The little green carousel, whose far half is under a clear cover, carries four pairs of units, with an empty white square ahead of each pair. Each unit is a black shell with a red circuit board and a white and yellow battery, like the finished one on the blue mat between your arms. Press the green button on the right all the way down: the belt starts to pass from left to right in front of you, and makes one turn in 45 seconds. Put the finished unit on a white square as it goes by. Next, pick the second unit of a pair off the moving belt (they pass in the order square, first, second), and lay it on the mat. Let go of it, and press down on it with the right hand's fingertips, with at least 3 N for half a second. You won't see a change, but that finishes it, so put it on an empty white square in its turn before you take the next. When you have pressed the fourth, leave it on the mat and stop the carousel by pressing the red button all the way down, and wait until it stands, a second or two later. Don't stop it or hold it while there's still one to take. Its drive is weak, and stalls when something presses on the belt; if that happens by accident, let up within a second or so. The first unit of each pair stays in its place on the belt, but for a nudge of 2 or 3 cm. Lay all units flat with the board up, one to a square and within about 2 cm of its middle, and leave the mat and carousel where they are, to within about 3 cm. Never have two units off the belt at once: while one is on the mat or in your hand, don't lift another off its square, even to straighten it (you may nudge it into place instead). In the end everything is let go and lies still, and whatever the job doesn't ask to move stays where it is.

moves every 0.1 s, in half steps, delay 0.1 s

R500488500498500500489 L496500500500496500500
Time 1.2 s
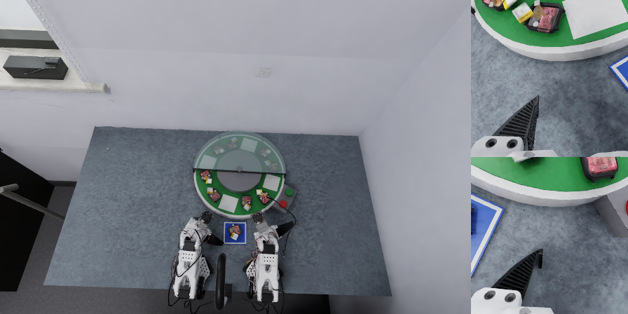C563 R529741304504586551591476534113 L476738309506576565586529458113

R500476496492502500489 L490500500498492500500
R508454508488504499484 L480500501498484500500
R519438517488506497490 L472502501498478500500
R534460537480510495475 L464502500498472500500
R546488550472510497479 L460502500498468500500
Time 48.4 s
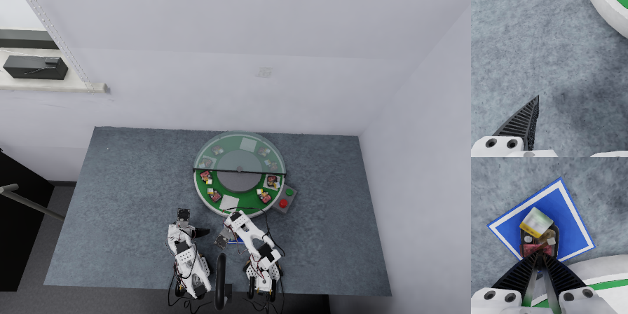C563 R505744301502600506417498555000 L456738306472577557596528509113

R504510490494500496500
R504510490494498496500
R504510490496498496500
R504510490496498496500
R502510490494498496500
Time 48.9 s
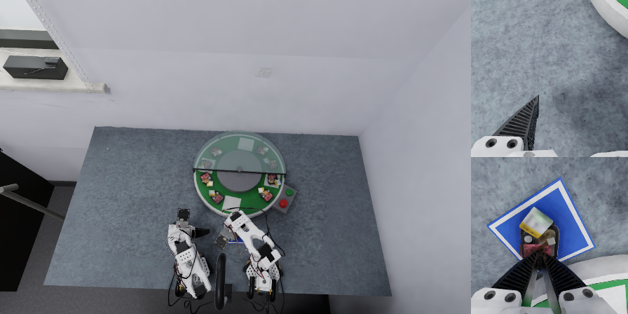C563 R505744301502600506417498555000 L456738306472577557596528509113

R502508490494500496500
R504510490496498496500
R496498498496498496514
R490486506494498496507
R504488496496496496525
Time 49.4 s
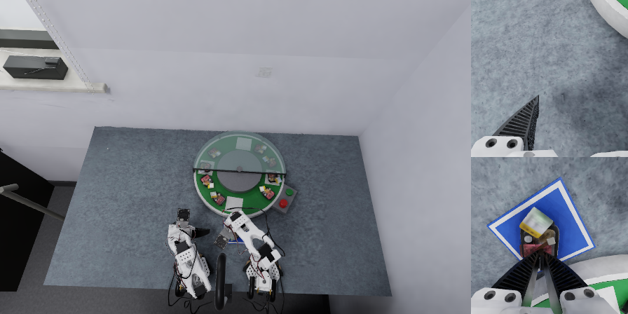C563 R505743301504600504417501556008 L456738306472577557596528509113

R517492481498494498520
R527496475500494500538
R531500471498494498526
R523506479498498498529
R513510487498498498517
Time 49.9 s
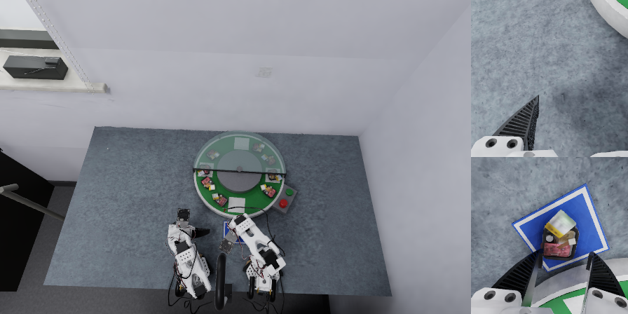C563 R510742297504600504414501552053 L456738306472577557596528509113

R508520492498498498510
R506528496
R498524500498500498492
R490516502496500498492
R484508507498500498483
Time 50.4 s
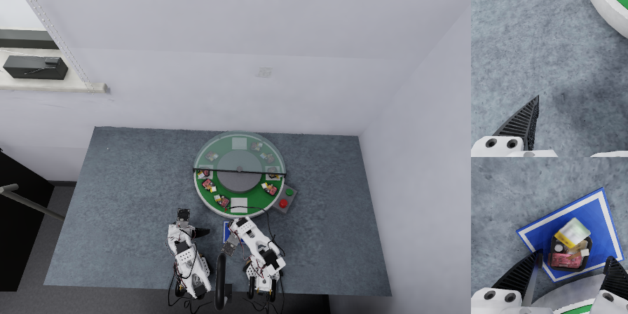C563 R511746296505600503414503551057 L456738306472577557596528509113

R480504509498500498487
R486504503498498498474
R494506498498498498480
R498506496498498498487
R498504496498498498490
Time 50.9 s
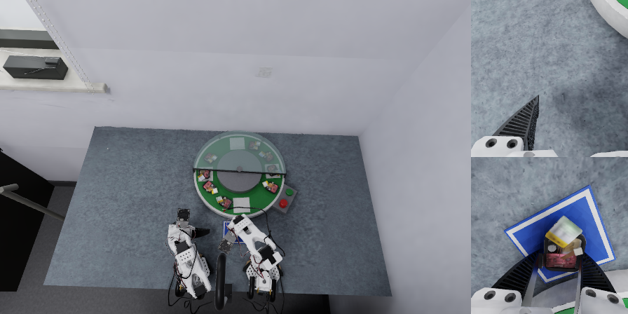C563 R509746298504600504414501551037 L456738306472577557596528509113

R498504496498500498490
R498504496498500498490
R498496500
R494488504
R494472504
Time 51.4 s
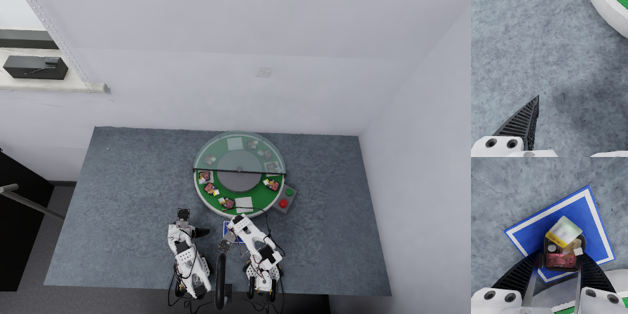C563 R508745299505600503414502552037 L456738306472577557596528509113

R496456502
R496446504
R496436504
R496458504504498504490
R496486504
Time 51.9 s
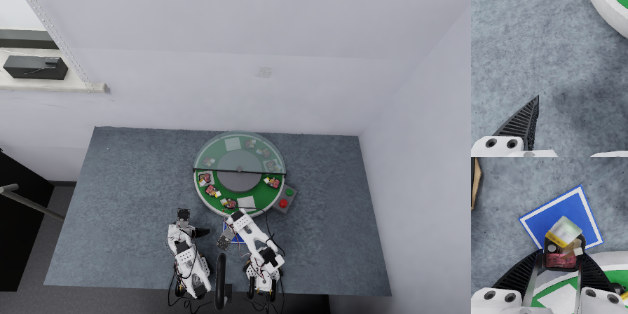C563 R508735299506600501415504552037 L456738306472577557596528509113

R500496502
R500494502
R498494502
R498496502
hold
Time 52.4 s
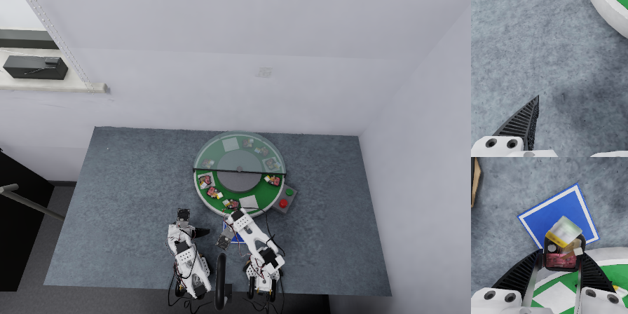C563 R508734299506600501414504552037 L456738306472577557596528509113

hold
hold
hold
hold
hold
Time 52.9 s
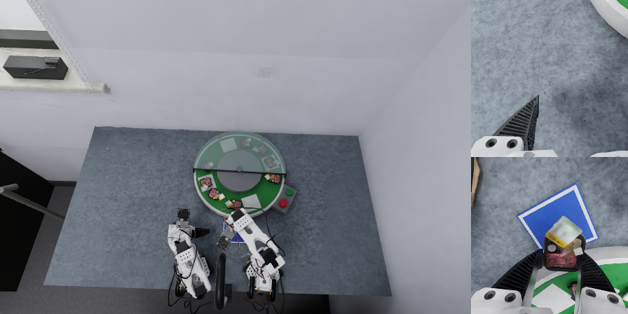C563 R508734299505600502414503552037 L456738306472577557596528509113

R506490508500502500490
R513484513500506500490
R523488529502510502490
R534498539500512500490
R546502548498516500490
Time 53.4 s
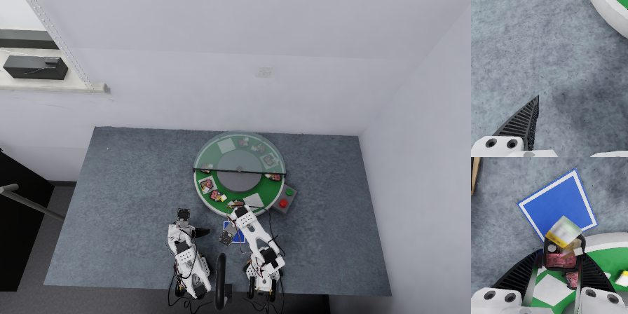C563 R511731304504600504416501554037 L456738306472577557596528509113

R552504554498516500490
R555502558498514500490
R557504558496512500490
R554506552496510500490
R552508548496506500490
